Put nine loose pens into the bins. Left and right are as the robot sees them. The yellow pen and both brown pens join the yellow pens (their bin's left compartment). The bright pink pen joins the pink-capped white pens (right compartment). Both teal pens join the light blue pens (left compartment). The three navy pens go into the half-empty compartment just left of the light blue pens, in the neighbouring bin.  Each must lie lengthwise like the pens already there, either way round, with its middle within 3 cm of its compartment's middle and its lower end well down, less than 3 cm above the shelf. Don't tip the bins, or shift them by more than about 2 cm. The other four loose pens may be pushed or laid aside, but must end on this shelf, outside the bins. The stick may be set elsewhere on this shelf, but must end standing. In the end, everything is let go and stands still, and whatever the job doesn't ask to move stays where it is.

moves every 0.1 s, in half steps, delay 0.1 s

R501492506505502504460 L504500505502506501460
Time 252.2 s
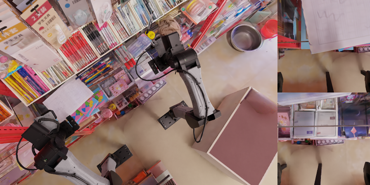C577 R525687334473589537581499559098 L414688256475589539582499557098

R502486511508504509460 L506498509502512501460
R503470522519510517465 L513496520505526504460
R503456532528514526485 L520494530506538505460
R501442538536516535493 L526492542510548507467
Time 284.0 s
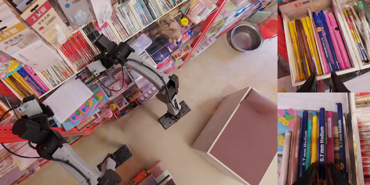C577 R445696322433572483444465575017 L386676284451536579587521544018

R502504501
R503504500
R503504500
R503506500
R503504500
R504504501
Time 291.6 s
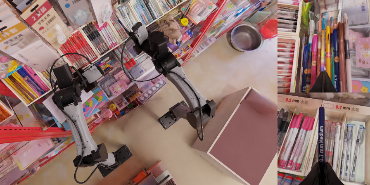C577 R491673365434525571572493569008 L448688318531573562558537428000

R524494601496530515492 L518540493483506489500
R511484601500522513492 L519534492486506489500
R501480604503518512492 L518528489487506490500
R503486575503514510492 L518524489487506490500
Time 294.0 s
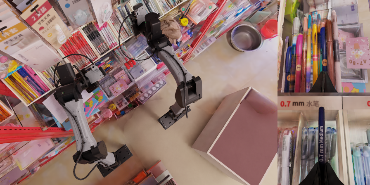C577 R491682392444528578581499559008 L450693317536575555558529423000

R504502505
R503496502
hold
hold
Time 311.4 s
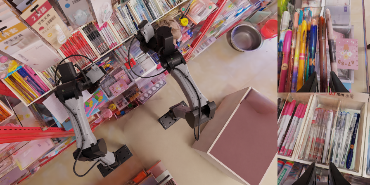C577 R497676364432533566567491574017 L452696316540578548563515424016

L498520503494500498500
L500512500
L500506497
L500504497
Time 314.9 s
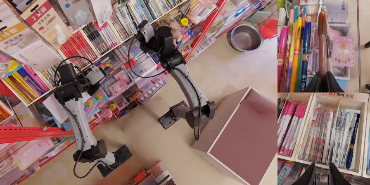C577 R497676364432533566567491574017 L452695313539579547564514424009

L504452498518500503492
L504448498520500503492
L506452499518500503492
L503464502514502501492
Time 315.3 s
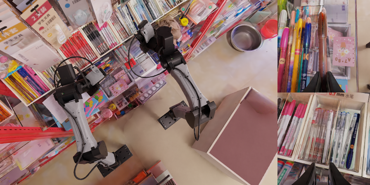C577 R497676364432533566567491574017 L453691312537578551564518425009

L502484507507502500492
L500496510
L503500510
L500502507
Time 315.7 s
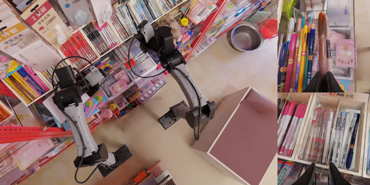C577 R497676364432533566567491574017 L453688312536576554563522426009

L501506506
L501508506
L500508503
L500506500
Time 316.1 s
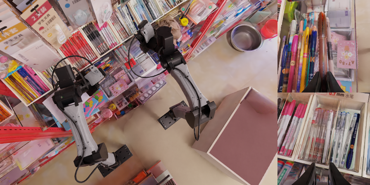C577 R497676364432533566567491574017 L453688313537576554563521426009

hold
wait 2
R492500491501494498500 L494498495504492498492
R483502482502488494500 L486494489507486498492
R467504465504476488500 L475488481514472495492
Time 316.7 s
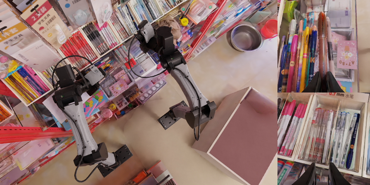C577 R497676364432533566567491574017 L453691313538576553564520426009

R452506448505464484500 L461468473521460496492
R438508433505454481500 L452452471528452496492
R433504426506450479500 L445446476532446497492
R432508424505448476500 L440454480532444497492
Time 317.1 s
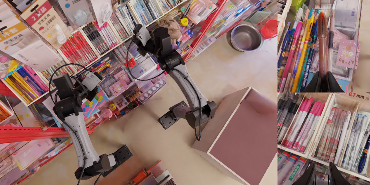C577 R491676357425536555553483583017 L448688307529570566578523441009

R431518425505448474500 L436460482530442497492
R433528426502446471500 L431460482530440497492
R436532426502446471500 L426458482531440499492
R438532426501448473500 L419458478532440497492
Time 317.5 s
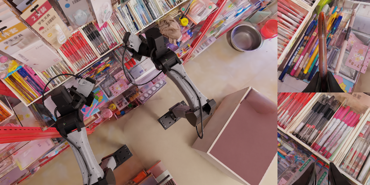C577 R480676347418543538528474592017 L441685302513561578590525465009

R440532424501448473500 L413456479532438497492
R441534425501448473500 L403458479532438497492
R444536428502448471500 L396458479532440497492
R464534445500460477500 L418466483526454499492
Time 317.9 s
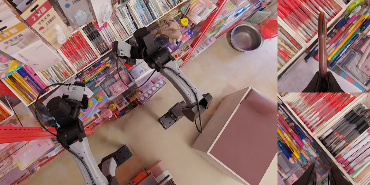C577 R471678337416551520503467595017 L429682299493551586597524493009

R470534450499462479500 L418466483524456501492
R472534451499462479500 L415466483524458501492
R468530453499464482500 L413468479523458503492
R464534448499462482500 L405466476524456501492
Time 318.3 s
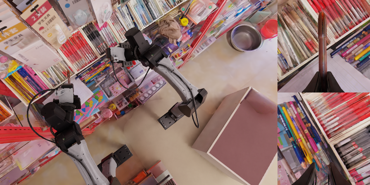C577 R466680332419557509485464592017 L417680297478545587597522513009

R466538446497460480500 L405466476524456501492
R469532451497464480500 L413468476524460501492
R470534450497462480500 L410472477524458501492
R471536445499460479500 L404476477523456500492
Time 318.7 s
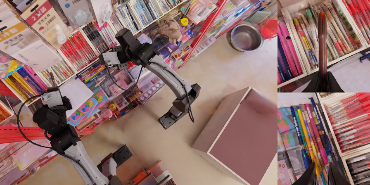C577 R460683328422563499468463587017 L406677294464537586593519531009

R474536448497462480500 L409480478521458499492
R478540453495466481500 L403480482520458500492
R483546459490472480500 L400478487520460500492
R483546462490474480500 L392474486522458501492
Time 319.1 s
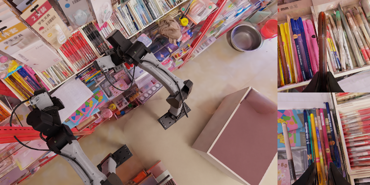C577 R455685324428568490454462580017 L393677293452534581587513547009

R486546469489480482500 L390468499520464503492
R492546474486484485500 L393458509520472507492
R496546482485490486500 L397454517518478509492
R498536483487492488500 L422458511516482509492
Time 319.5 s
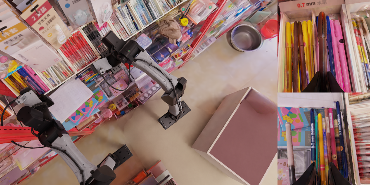C577 R453690323432572486447465577017 L378678295443532576582509557009

R498530483486494489500 L432466514511486508492
R501524483487494490500 L437470517508488509492
R502520481488494493500 L434472520508490509492
R502518481489494494500 L448478508507490508492
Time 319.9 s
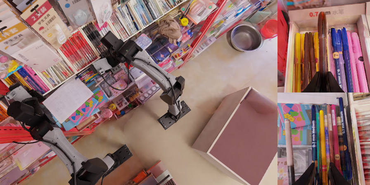C577 R453691323433573485446467578017 L369678300441531575580508559009

R501516483489494494500 L467492500505490506492
R501516483489494494500 L479496494504490505492
R498514486491496496500 L482498497504492505492
R500506490495498496500 L482504497502492504492
